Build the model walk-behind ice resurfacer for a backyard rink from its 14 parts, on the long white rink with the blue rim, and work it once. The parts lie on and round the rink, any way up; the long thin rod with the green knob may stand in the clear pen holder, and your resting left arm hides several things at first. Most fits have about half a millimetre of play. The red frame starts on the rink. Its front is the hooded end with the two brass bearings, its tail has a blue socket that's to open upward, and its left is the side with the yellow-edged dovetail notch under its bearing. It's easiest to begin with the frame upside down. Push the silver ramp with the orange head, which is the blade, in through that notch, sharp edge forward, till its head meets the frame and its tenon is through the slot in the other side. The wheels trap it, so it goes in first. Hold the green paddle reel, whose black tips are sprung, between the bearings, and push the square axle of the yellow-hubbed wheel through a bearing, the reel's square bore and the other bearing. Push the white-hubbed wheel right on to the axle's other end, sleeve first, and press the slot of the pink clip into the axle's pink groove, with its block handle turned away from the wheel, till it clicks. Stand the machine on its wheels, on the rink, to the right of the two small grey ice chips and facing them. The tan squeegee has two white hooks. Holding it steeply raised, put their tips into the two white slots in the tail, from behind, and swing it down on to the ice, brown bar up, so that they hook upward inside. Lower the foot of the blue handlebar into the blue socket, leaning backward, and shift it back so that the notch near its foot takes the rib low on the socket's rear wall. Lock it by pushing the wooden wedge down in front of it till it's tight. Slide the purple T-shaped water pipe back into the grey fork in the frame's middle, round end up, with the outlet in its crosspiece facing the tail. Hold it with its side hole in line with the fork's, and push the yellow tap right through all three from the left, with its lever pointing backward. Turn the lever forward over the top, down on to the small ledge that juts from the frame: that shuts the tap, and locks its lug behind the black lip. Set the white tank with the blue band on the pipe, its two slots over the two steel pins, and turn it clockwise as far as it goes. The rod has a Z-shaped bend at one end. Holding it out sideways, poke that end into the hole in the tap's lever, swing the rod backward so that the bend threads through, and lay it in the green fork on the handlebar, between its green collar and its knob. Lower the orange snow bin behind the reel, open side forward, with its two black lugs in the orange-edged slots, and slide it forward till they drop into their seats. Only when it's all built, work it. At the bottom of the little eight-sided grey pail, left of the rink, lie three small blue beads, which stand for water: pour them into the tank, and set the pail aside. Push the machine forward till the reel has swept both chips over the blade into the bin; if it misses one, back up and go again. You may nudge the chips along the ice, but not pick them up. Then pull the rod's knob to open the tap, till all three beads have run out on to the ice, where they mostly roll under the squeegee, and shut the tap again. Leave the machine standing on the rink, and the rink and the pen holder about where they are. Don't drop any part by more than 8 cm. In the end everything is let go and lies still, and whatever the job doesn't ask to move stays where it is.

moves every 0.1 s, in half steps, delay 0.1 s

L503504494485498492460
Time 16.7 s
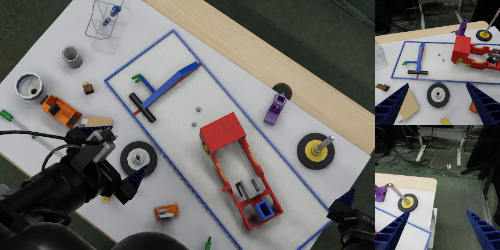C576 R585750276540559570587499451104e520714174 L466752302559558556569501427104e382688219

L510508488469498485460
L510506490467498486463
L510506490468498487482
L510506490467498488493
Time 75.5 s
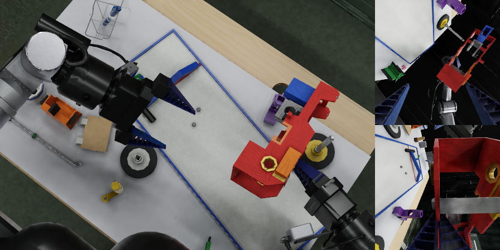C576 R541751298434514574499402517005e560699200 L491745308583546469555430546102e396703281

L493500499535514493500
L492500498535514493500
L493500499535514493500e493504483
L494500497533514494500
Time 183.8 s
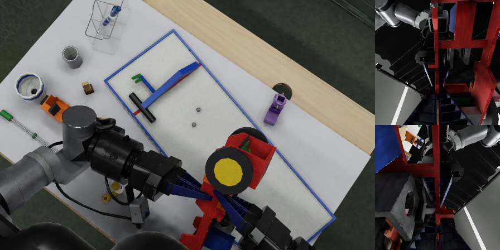C576 R505739280423496564464420452005e546708179 L506741275588488454536580548005e408713266

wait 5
L500500500500500500517
L500500500500500500517
L500500500500500500511
R497494499 L499506503
R497494499 L499506503
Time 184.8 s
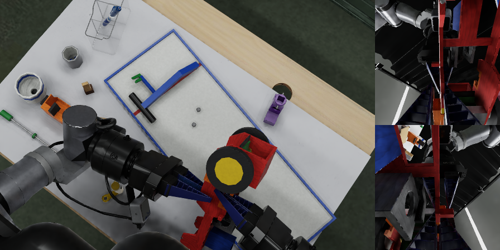C576 R505740280424497565463420453005e546708179 L506740275588487454537580548020e409713266

R497494499 L499506503
R497494499 L498506501
R497494499 L498506501
R497496499 L498506501
R499496498 L498506501
R499496498 L498506501
R499496498 L498506501
R499496498 L498506501
R499496498 L500504500
R500496500
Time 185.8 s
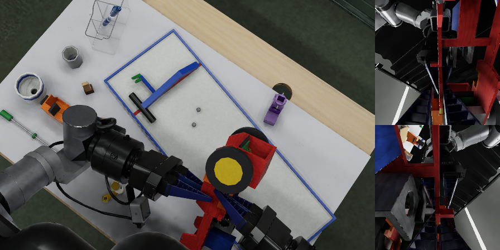C576 R505740280423497564464420453005e546708179 L506741275588487454537580548020e409713266

hold
hold
L476508519499498503500
L455512540501496506500
L447516549501494506500
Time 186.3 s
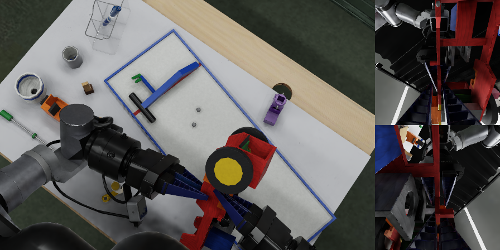C576 R505740280423497564464420453005e546708179 L503742277588489455535580548020e407712267

L470518554502490512540
L493526567505484522540
L499516553507486517540
R501516506497496486496 L492518545506484520525
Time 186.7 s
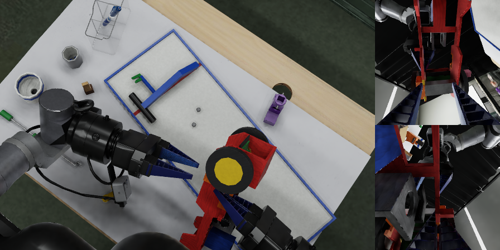C576 R505739280423496564464420452005e547708180 L498746289593499462522582553061e402710270

R505532513496490471496 L486526550505480527513
R508536519494488463496 L479526550508478528500
R505536518494486463496 L475526543508478528500
R504536516495486464496 L469526535508480528500
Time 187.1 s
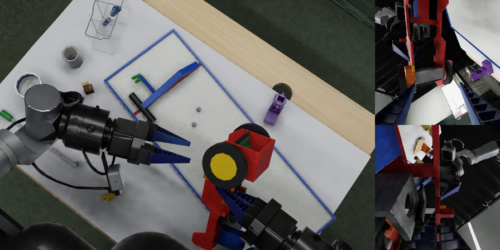C576 R506746282420515559451426453005e552705183 L495752300595519477497582557079e394707267

R505536518494488463496 L467526531508480528500
R508538519494488463496 L465526528509478529500
R506536520496486463496 L465524523508478528500
R506536520495486462496 L464524522508480528500
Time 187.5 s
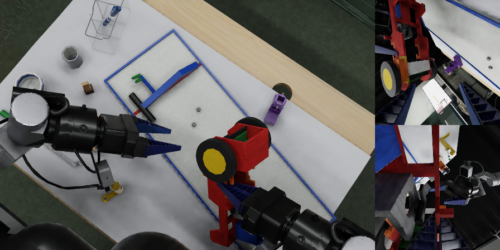C576 R508754285422539549438439451005e559700189 L487759307591541495470575559079e385701264

R508536519494488463496 L463526520508480528500
R508534519495488464496 L463524520508480528500
R508536519496488463496 L464526517506480528500
R511536521495488462496 L467522515507482526500e483480502
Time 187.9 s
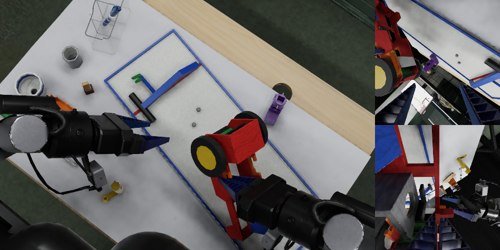C576 R509762288431561540429454448005e564695197 L479765313579560512445563555079e377694264

R508518514498492479496 L482512505503490514500e497502481
R506518515499492478496e497492529 L477514512504486516500
R508534516496490468496e495490541 L464522522507480526500
R505532522497486465496 L461524521505478527500
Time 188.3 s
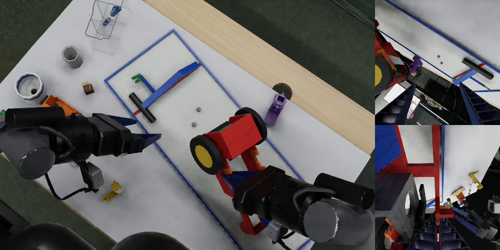C576 R511768291443576533424467444005e566691205 L472770315567571522430550550079e377694260

R508532523496486463496 L458522520507478526500
R511536521495486462496 L455524517508478528500
R510534522496486463496 L450526508506476528500
R510536522495488464496 L448524505505476527500
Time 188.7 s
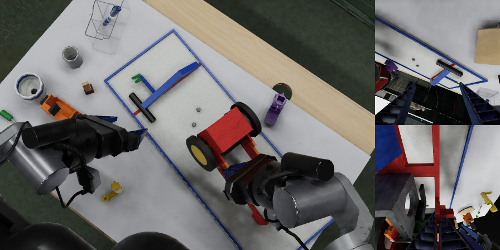C576 R513776295465591524424487436005e562689218 L461777320542583537412528538079e386702244

R509552518495490469496 L445524495506478524500
R508558516498492476496 L448520491505482522500
R512552510500494482496 L459518488502486517500
R509526509500498491496 L468512487502490512500
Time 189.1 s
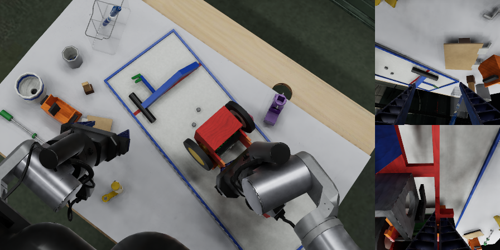C576 R514786296479596519427497432005e555689226 L451781319524586545405513527079e393705235

R505506509 L471512484501492511500e489492492
R505498509 L475508486502492508500e481490503
R503498505 L481506490502496508500
R503500505e497506495 L485506490501496506500
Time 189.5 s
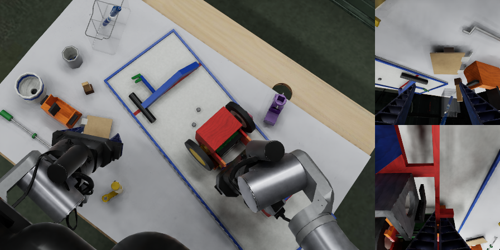C576 R514788297481597518427498432005e553690227 L445783316515587548402505521079e393704232

R503500505 L487506493
R500500504 L489506492499498503500e480492513
R501500506 L487506493500496504500e479494516
R501500506 L490504494
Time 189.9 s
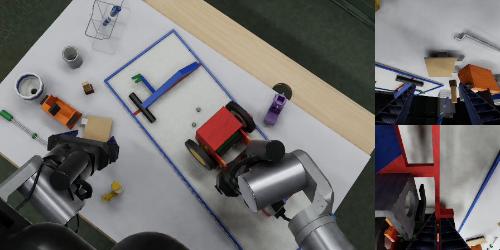C576 R514788297481597518427499432005e553690227 L442783315511587548402502519079e392703232

R503500505 L490504494500498504500
R503500505 L489504497
R503500505 L498504496
R503500505
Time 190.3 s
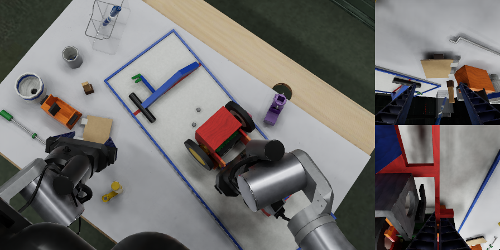C576 R514788297481597518427498432005e553690227 L441784314509587549402500518079e391703232

R503500505
R503500505
R502500504
hold
hold
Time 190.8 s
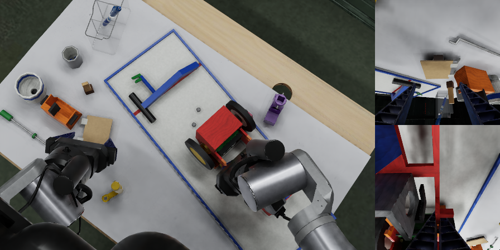C576 R514788297482597519427499432005e553690227 L441784314508587549402500518079e391703232

hold
R500504500
R498506501
R500510500
R500510500
R501508497
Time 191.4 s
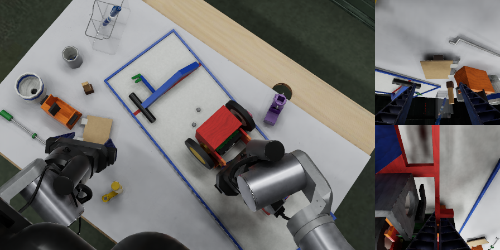C576 R514789298482596519427499432005e552691227 L441784314508587549402500518079e391703232

hold
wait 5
R499500498500500500517 L500506504
R499500498500500500517 L502514508
R499502498500500500512 L504516512
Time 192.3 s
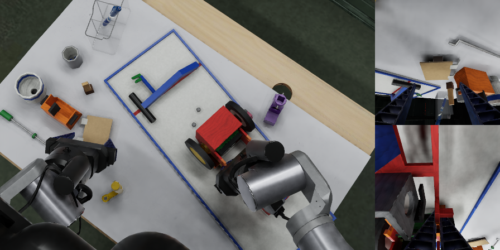C576 R514789298481596519427500432014e552691227 L441785314508587549402500518079e391703232

R504502498 L504516512
R504502498 L504516512
R504502498 L502508508
R504502498 L500508509
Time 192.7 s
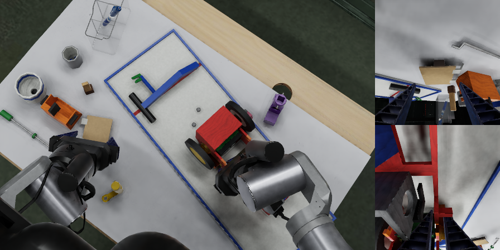C576 R514789298481596520427500432020e552691227 L441789316508587549402500518079e393705234

L501514511
L501516511
L503512510
L503510510
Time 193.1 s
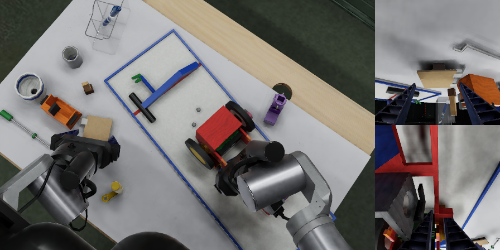C576 R514789298481596520427500432021e552691227 L441791317508587549402499518079e394706235

L502508508
L502510508
L502510508
L501506506
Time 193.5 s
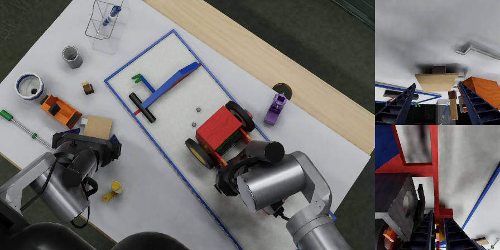C576 R514789298481596519427500432021e552691227 L442794319508587549402499518079e395706237

L500502504500500500460
L502500504500500500460
L502498504500500500460
L501498502500500500460
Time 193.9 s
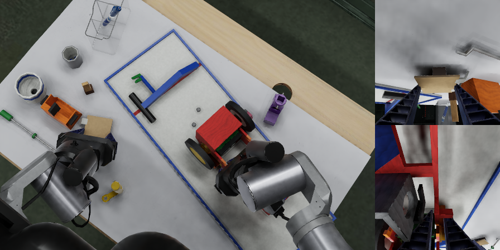C576 R514789298481596519427500432021e552691227 L442794319508587549402499518060e395707237

L501498502499500498460
L501498502499500498460
hold
hold
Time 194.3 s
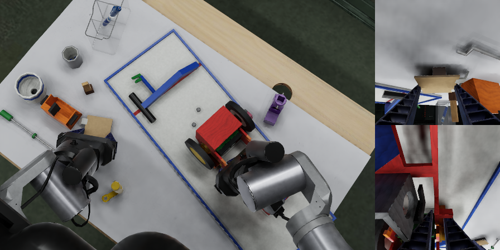C576 R514789298481596519427500432021e552691227 L442794319509587548402500518060e395707238

hold
hold
R513458500503498501500 L506456499503502496490
R526416502506496503500 L513414495503504494490
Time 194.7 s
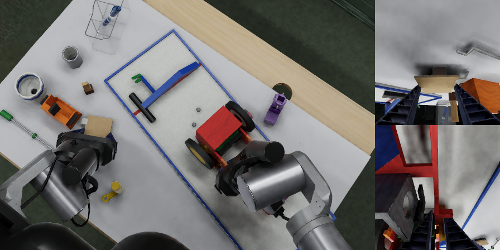C576 R515788297481596519427499432021e553690226 L442793319509587548402500518060e394706237

R534416534519488510540 L536416487506510481490
R534440555528482514540 L555434480507514471490
R537454548530486514540 L556446473506516469490
R530458534529488516540 L557448474506516469490
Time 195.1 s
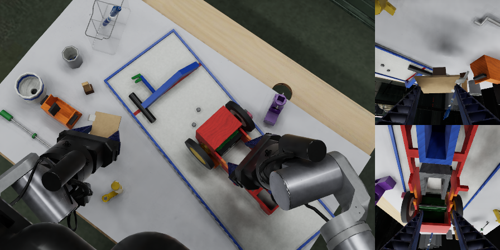C576 R522774303472591530435505424061e562686221 L450777316526582550404515526060e386700234

R516458521529486516530e512516459 L554450474506516469490
R515458515529486516514 L556450473508516468490e477474487
R505456509529486516500 L556452473506516469490e480478492
R507456505529488516500 L555452475506514469490
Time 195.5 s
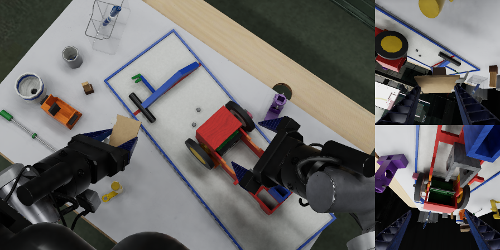C576 R524766307457579544444515419097e565688213 L463766311550571550414534538060e380694233

R503456501529486516500 L555450475506516469490
R504458498527486517500 L555452471506516469490
R503458496527486517500 L554454474506516469490
R501458497527486517500 L556456473506516469490
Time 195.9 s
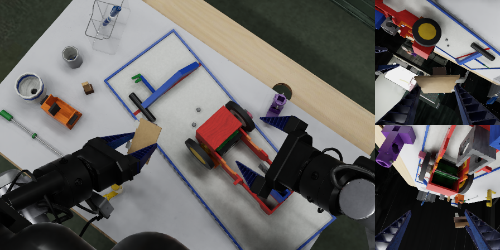C576 R524757306443563553452527416097e564692207 L475755306571554546429551549060e376691236

R501458497526486515500 L557454474506516469490
R501456497527486517500 L556454473506516469490
R499456494529484516500 L557454474506516469490
R498458492528486514500 L556454473506516469490
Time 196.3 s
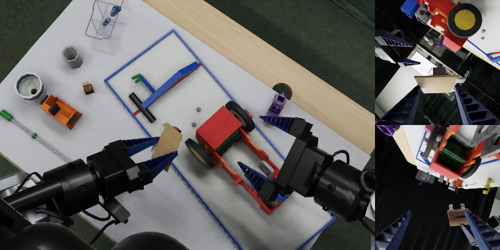C576 R523748305430544556460540418097e561695208 L487745301586533539449562560060e375692244

R493458488527486517500 L556452473506516469490
R489456483527484517500 L556454473506516469490
R483456473526486515500 L557454474506518469490e525526555
R476454463529486516500 L557454474506518469490e530528556
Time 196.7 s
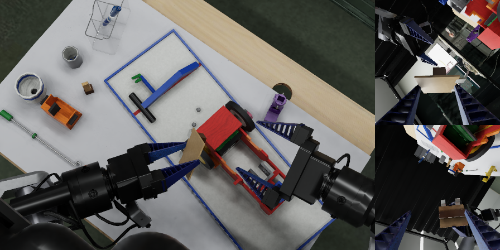C576 R521740300419524553464552422097e557697211 L499734295595510530472569567060e378696251

R474468464523488513500 L533474485505510484490
R481480474511494508500 L509496495
R487482480509496504500
R489486483509496504500
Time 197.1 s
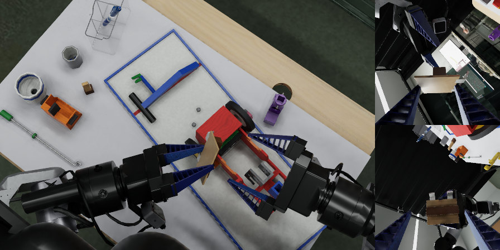C576 R516734293414511549466559427097e556699209 L504729293597499524483569571060e381699258

R492488489506496503500
R493490490505498504500
R494490492
R494490492504498503500
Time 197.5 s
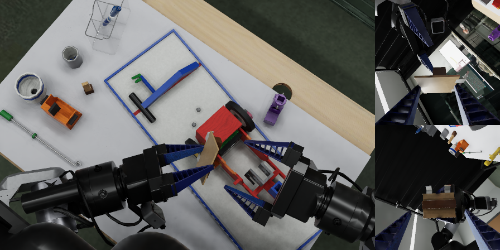C576 R514732290412507547467561428097e555700207 L504729293597499524483569570060e381699257

R497490495505498502500
R496490493
R496492497504500503500
R500496500e491506500
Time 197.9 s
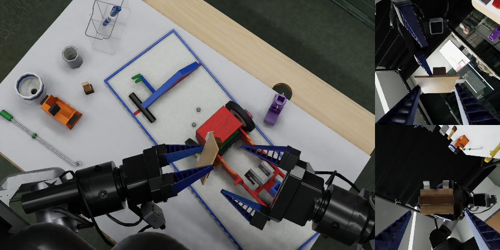C576 R512731288411505546467563429097e555701206 L504729293597499524483569570060e381699257

R501496502
R502496504
R501498502
R501498502
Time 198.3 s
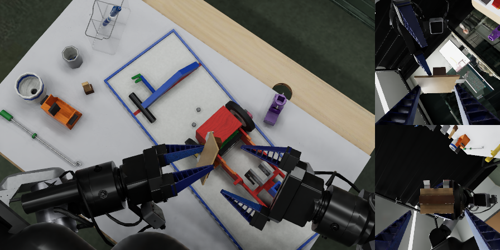C576 R512731288411504546467563430097e554701206 L504729293597499524483569570060e381699257

R501498502
R502496504
R502496504
hold
R501496502
R501496502
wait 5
R485500510
R471500518
R470502516
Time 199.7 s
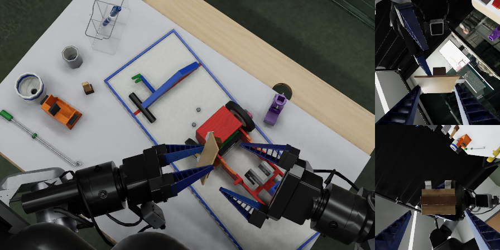C576 R511730290411504546466563430097e554701206 L504729293597499524483569570060e381699257

R476504510
R480504509
R481502508
R485502506
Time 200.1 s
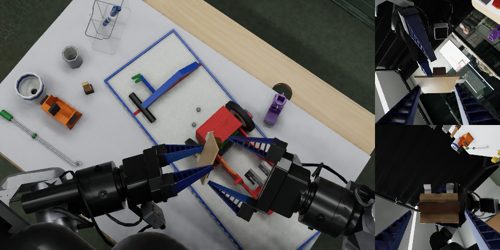C576 R506731292411504546466564430097e552702208 L504729293597499524483569570060e381699257

R485502506
R485504506
R488504504
R492504502
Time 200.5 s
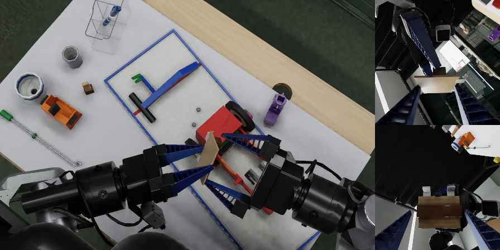C576 R504731294411504546466564430097e551703208 L504729293597499524483569570060e381699257

R492502502
R494502501498500501460
R496502500498500501460
R497504499499500498460
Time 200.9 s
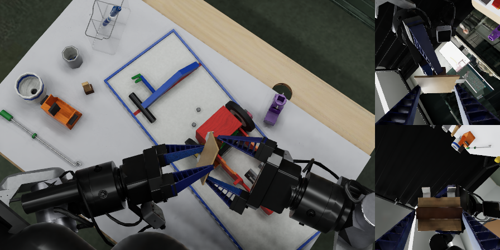C576 R503731294411504546467563430080e550703208 L504729293597499524483569570060e381699257

R499502503500502500460
R499502503500502500460
R499502503500500500460
hold
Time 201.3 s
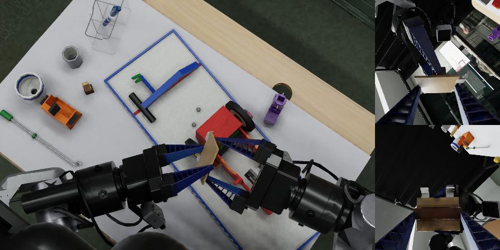C576 R503731294411504546466563430078e550703208 L504729293597499524483569570060e381699257

hold
hold
hold
L502500499500500500516
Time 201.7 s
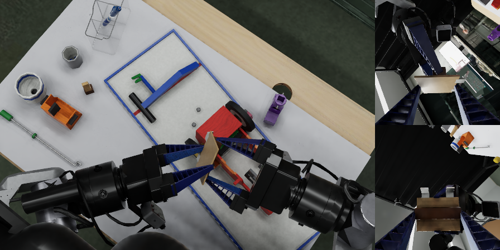C576 R502731294411504546467563430078e550703208 L504729293597500524483569570060e381699257

L502500499500500500516
L502498499500500500513
L500498500
hold
